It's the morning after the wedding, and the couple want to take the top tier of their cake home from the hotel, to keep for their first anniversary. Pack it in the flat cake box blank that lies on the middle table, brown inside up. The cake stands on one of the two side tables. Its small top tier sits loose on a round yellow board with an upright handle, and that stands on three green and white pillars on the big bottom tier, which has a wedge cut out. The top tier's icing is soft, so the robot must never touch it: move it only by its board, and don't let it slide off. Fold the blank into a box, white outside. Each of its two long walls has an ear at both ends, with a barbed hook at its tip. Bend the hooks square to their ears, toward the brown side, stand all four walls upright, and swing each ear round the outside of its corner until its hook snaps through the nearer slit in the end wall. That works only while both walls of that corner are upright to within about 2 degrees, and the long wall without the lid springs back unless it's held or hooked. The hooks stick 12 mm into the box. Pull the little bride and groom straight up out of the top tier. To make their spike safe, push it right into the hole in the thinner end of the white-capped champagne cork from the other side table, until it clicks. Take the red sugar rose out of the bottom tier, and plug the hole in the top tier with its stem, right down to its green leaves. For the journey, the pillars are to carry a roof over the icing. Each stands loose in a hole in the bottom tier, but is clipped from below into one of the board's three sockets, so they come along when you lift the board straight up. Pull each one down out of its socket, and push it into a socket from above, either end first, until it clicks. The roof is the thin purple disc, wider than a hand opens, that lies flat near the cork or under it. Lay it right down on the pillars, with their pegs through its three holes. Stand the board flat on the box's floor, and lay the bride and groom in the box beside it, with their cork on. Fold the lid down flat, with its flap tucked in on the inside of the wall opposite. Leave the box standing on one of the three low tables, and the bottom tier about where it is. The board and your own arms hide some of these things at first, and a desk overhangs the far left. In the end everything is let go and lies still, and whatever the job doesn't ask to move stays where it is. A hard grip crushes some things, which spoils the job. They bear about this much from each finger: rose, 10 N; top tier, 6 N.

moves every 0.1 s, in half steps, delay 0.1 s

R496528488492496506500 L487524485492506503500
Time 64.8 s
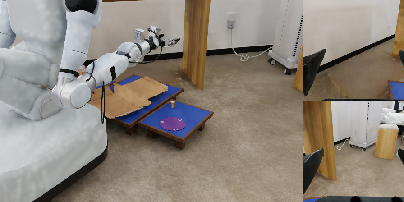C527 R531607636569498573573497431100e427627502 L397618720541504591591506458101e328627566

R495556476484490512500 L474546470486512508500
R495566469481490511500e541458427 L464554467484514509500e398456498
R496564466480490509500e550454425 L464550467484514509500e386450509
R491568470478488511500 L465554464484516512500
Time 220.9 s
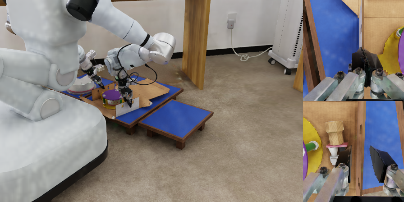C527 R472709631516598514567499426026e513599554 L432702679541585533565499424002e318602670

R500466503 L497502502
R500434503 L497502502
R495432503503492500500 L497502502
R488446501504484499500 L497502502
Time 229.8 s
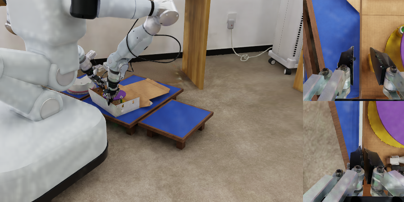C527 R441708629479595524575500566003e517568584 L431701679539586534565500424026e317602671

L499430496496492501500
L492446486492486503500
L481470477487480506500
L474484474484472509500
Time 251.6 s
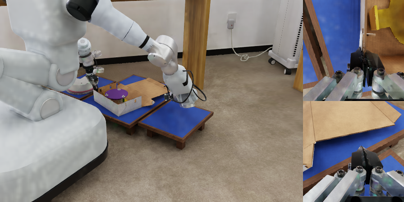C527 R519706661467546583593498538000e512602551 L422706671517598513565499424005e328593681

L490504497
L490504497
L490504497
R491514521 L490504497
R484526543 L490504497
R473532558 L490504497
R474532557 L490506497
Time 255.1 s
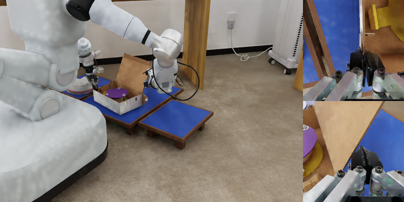C527 R491688662469547583593498537000e517589530 L422706671517598513566499425006e328592681

R518474480 L495504493
R527464459 L495504493
R528468453 L493504493
R517480458494506499514 L494504492
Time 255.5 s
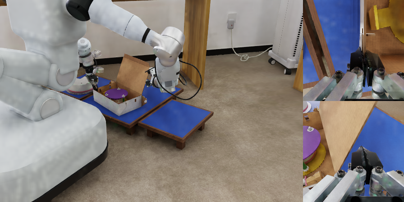C527 R495682656467546583593498538000e518585525 L422706671517598513566499424005e328592681

R508488460490512500507 L494504492
R490500473483520500512 L494504492
R478516483476526500507 L494504492
R463516492475526503515 L494504492
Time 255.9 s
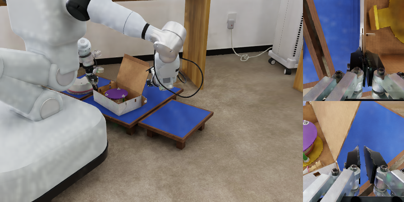C527 R497684650480557580597501524013e518580519 L422706671517598513566499424005e328592681

R465516493477526502511 L494504492
R468516493477526502516 L494504492
R465516495477526502511e492526506 L494504492
R464514498477526502516e492534513 L494504492
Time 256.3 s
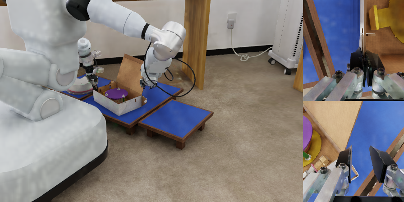C527 R494689648496571570600503502031e518582520 L422706671517598513566499424005e328592681

R464514498478526503511 L494504492
R475504503488514501507 L494504492
R476504505490512500511 L494504492
R484512499486516500510 L494504492
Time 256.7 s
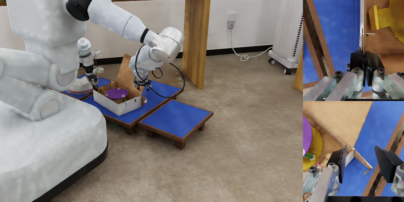C527 R491692646506580560599502487044e516587523 L422706671517598513566499424005e328592681

R475510503487514502507 L494504492
R485504503493508500500 L494504492
R487504502493508500510 L494504492
R489508498488512501510 L494504492
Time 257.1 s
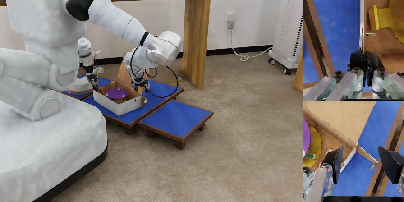C527 R489694645511584553598501478054e515592527 L422706671517598513566499424005e328592681

R484508502488514501507 L494504492
R484508502488514501500 L494504492
R485504503494508502500 L494504492
R492500506 L494504492
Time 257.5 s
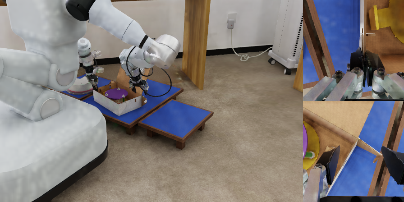C527 R486696645515588545595499470060e514596531 L422706671517598513566499424005e328592681

L494504492
L494504492
L494504492
L494504492
L494504492
L494504492
L494504492
L494504492
L494504492
L494504492
L494504492
L494504492
R505516514500496500500 L494504492
R510534527500492500500 L494504492
R512546531 L494504492
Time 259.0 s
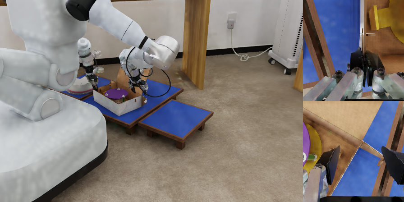C527 R487699648513588546596500472060e513598533 L422706671517598513566499424005e328592681

R510544525 L494504492
R505532518 L494504492
R500516507 L494504492
R494506499 L494504492
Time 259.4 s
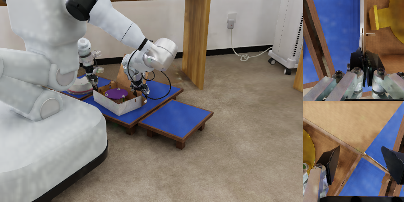C527 R488706651513588546596500473060e512600537 L422706671517598513566499424005e328592681

R493502493500506500494e503496508 L494504492
R495500489500512500494e502500506 L494504492
R496496491500516500486 L494504492
R495498489500522500489 L494504492
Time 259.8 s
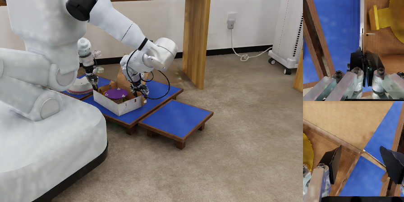C527 R489706650518588544593499465052e512602538 L422706671517598513566499424005e328592681

R492500489500528500483 L495504493
R489500488501530502488 L495504493
R488500489500532503484 L495504493
R488500489500534503489 L495504493
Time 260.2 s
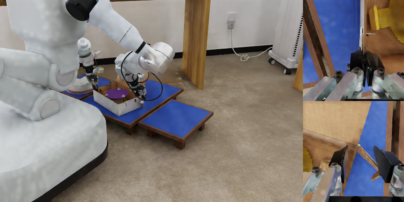C527 R490705647528588539583498444033e508606539 L422706671517598513566499424005e328592681

R484500494501528502487 L495504493
R484502494501522502492 L495504493
R483502497500516503488e476528505 L495504493
R486502498498512501492e478524503 L495504493
